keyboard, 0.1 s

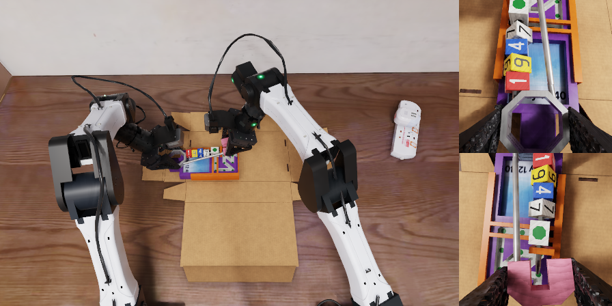R -13 743 450, -46 88 -13, -14 7 99, 49. L -156 770 425, 67 74 -4, 3 -9 -100, 52. Camera 818, -1 87 50, 100 1 0

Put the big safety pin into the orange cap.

R> s1 x42 L> x41
